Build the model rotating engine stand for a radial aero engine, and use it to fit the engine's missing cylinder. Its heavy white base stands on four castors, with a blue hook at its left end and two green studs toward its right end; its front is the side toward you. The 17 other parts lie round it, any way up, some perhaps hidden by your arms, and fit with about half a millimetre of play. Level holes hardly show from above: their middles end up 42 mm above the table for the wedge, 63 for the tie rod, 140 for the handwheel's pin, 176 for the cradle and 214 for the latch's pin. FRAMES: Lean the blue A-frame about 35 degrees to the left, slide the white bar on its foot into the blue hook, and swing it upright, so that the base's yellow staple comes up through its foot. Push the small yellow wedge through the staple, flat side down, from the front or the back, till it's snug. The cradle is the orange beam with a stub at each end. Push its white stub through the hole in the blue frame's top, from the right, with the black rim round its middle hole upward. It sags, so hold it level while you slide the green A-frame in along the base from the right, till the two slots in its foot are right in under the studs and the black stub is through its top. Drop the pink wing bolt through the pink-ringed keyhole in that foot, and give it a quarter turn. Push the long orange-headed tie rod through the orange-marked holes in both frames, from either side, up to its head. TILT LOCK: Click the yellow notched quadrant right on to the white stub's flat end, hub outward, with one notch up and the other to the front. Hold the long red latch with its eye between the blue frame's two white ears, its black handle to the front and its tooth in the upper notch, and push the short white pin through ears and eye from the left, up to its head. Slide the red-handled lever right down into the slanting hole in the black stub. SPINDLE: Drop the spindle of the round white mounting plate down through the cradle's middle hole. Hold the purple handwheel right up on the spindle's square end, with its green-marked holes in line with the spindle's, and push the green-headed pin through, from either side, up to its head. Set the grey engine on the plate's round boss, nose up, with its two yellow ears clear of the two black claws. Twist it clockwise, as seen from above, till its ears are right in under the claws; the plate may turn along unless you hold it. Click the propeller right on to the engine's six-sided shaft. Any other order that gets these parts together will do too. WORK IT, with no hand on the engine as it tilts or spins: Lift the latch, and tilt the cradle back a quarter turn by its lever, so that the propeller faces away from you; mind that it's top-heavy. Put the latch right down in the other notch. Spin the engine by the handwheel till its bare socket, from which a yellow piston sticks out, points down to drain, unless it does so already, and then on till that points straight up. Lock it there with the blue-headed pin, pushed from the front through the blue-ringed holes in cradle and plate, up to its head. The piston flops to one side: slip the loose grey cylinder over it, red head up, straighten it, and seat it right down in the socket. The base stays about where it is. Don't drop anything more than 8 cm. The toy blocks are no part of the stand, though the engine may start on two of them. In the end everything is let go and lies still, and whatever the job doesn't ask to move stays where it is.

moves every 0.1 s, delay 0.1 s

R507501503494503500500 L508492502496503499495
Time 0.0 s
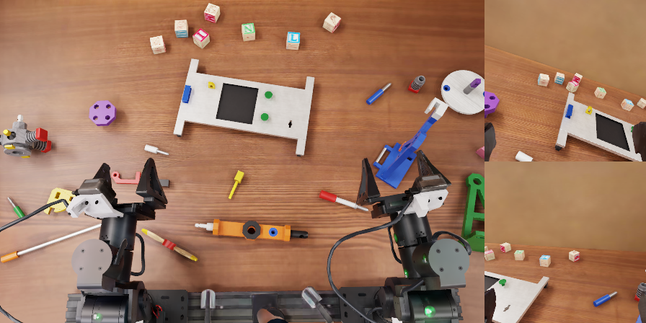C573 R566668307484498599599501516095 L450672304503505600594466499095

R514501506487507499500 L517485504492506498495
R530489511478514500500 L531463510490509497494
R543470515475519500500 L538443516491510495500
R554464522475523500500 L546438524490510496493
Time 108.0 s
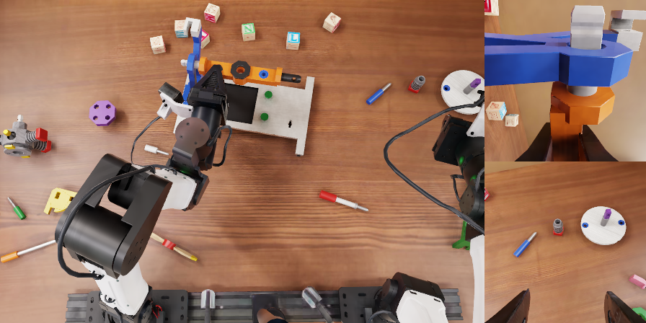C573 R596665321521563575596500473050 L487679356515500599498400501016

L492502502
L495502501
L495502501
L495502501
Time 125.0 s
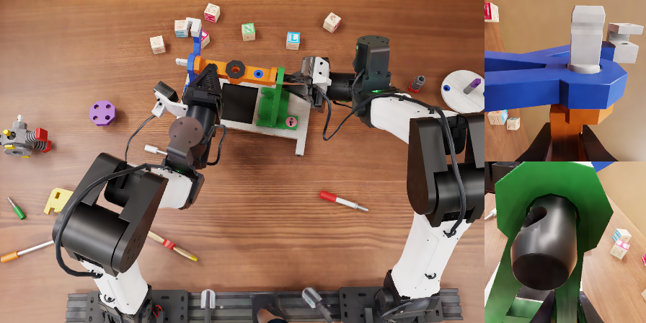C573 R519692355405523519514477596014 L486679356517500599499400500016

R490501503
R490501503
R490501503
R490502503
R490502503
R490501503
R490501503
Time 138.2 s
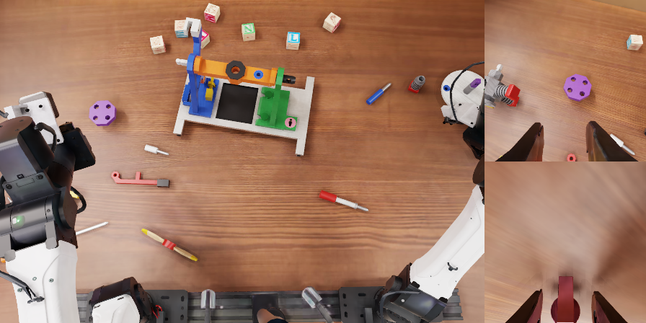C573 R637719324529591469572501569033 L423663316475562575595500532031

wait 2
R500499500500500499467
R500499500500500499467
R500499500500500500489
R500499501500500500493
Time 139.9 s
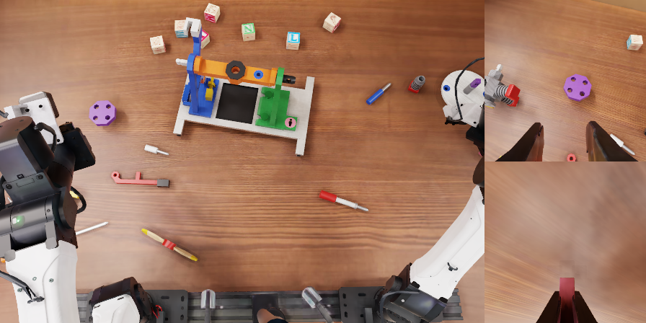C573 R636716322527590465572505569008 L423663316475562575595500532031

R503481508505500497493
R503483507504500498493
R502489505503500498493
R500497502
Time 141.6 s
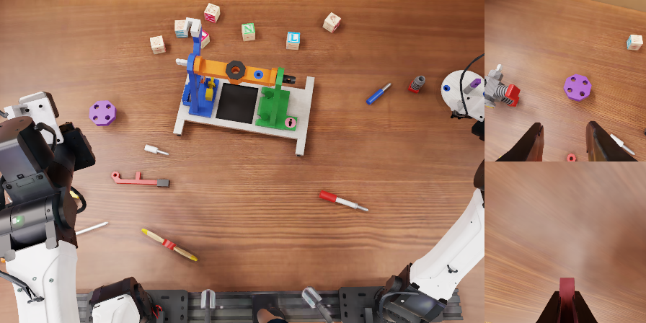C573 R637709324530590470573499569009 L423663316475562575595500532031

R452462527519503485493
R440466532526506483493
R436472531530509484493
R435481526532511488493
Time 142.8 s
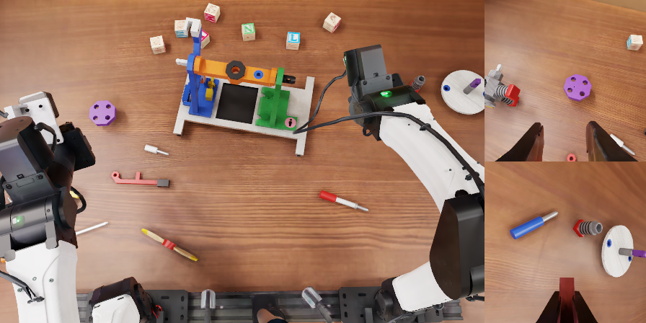C573 R571691347545570555579439513009 L423663316475562575595500532031

R432499498534509524493
R433501493531508528493
R434503490529507530493
R438506486526506531493
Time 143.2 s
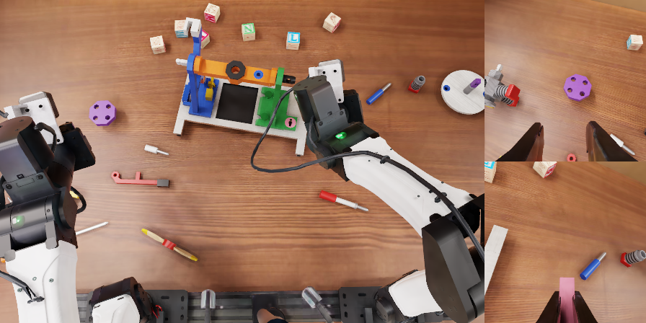C573 R546690347529555578593464492009 L423663316475562575595500532031

R443510485522505531493
R458521486515504525493
R471532489509504518493
R487539492502504509493
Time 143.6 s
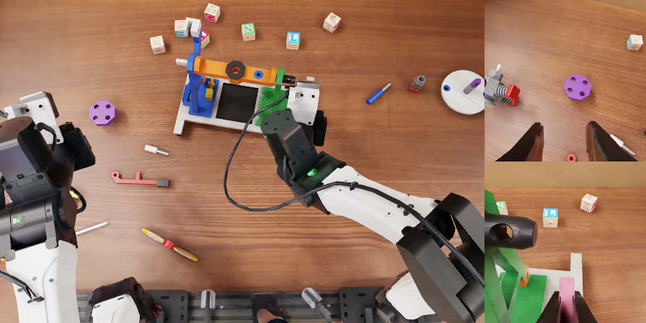C573 R529691343514541590599497486009 L423663316475562575595500532031

R495537495499503504493
R498525497
R498518497
R498513497
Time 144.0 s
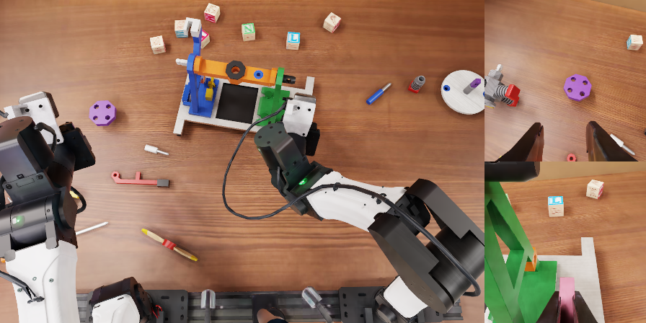C573 R528697342515541590599501483009 L423663316475562575595500532031

R497512497
R497512498
R497512498
R497510498
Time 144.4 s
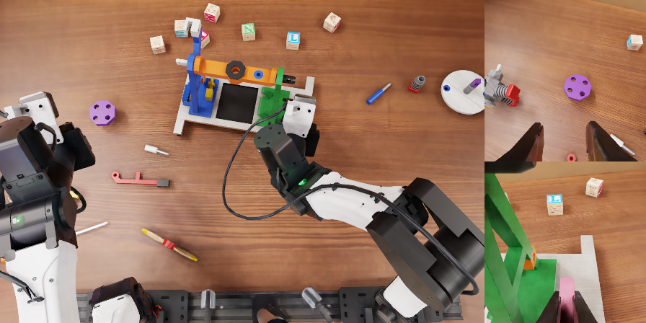C573 R528699342515542589599501483009 L423663316475562575595500532031

R498505499
hold
hold
hold
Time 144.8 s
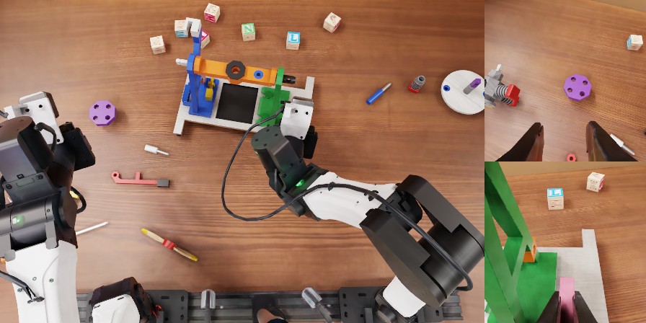C573 R528700342515543589599500483009 L423663316475562575595500532031

R500502499499500499493
R500503498
R500505499
R500506500
R501506500
R501505499499501500493
R501504498499503500493
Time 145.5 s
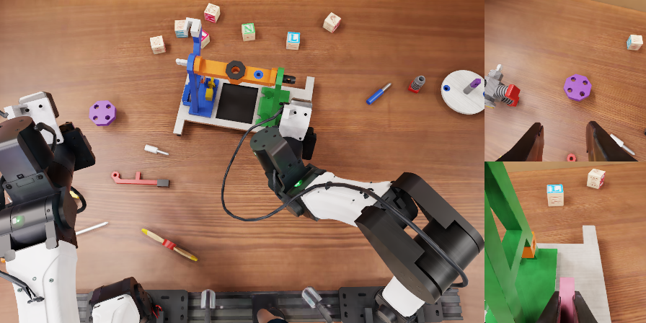C573 R528702342516543589598500483009 L423663316475562575595500532031

R502503498500505500493
R501501500500504500493
R500501502500502500493
R500500503499498499493
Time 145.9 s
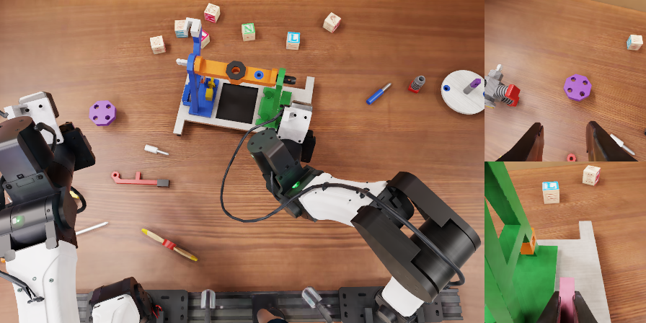C573 R528703341518543588598501480009 L423663316475562575595500532031

R500501503499496499493
R500501503499494499493
R500503502498492498493
R499503502498492498493
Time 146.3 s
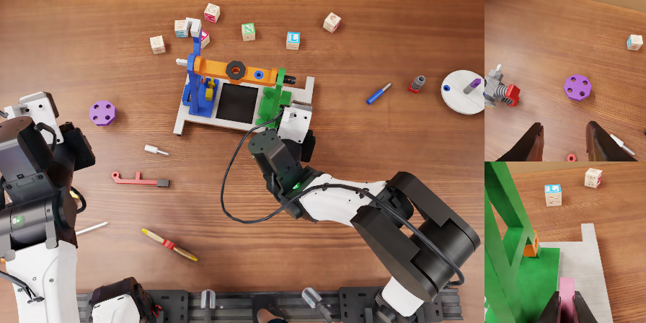C573 R528702341516541590598501482009 L423663316475562575595500532031

R499503503497492499493
R499502502497496499493
R499501502498499499493
R499501501
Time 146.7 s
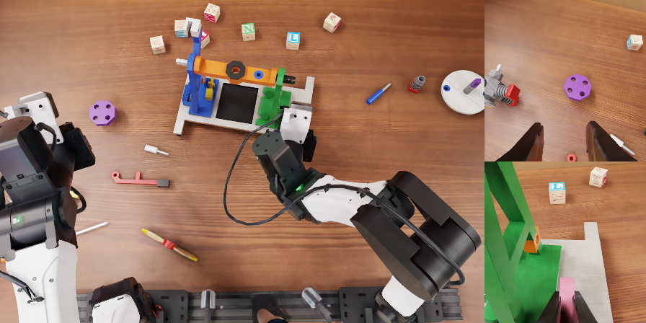C573 R528703341514542590599500485009 L423663316475562575595500532031

R500502502499502500493
R501502502
R501501502
R500499502
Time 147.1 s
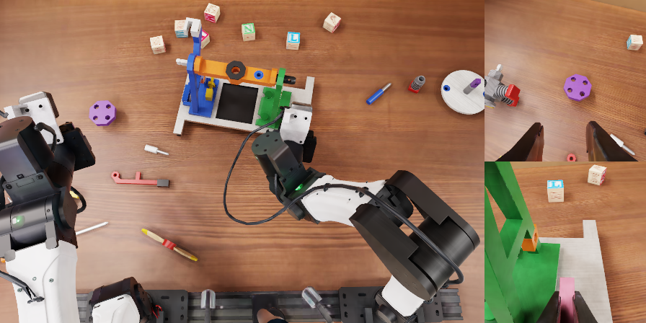C573 R528704341515542589599500483009 L423663316475562575595500532031

R500499502
R500499502
R500499502
R500499502
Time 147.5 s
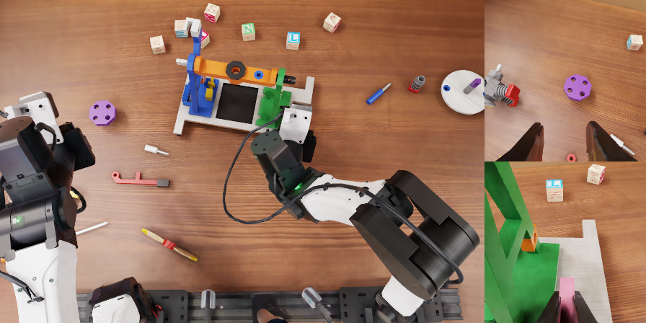C573 R528704341516543589599500483009 L423663316475562575595500532031

hold
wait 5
R500501501
R500502502
R500503501500503500493
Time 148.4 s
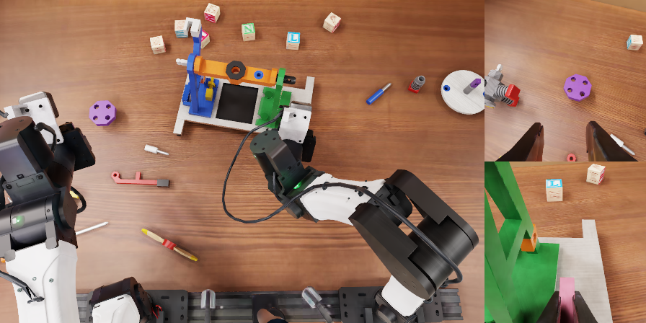C573 R528704341516543589598499482009 L423663316475562575595500532031

R501502500500504500493
R500501499500503501493
R499501498
R499501499500499501493
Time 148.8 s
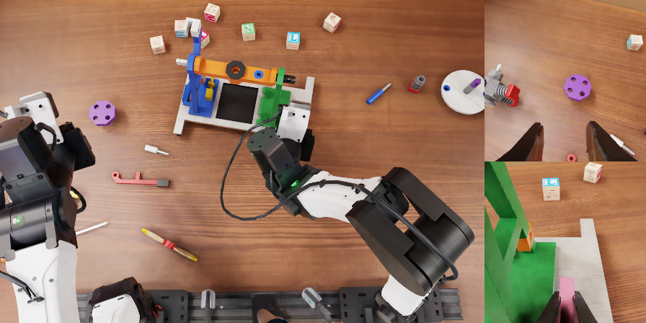C573 R528705342518543588598499480009 L423663316475562575595500532031

R500502499500497501493
R500502500500494501493
R500504500500492500493
R498505499499491500493
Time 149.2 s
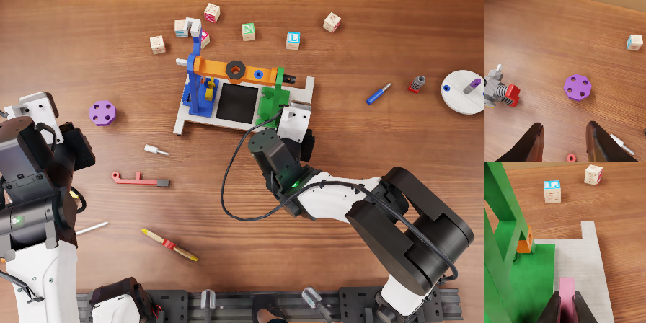C573 R528704342517542589598500482009 L423663316475562575595500532031

R498505500498492500493
R498505499497496501493
R499504498498499501493
R499504498
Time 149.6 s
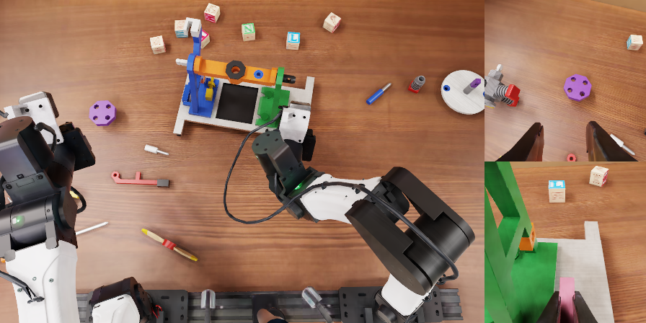C573 R528705342514542589599498485009 L423663316475562575595500532031

R499503498499501502493
R499503499
R500503499
R500502499
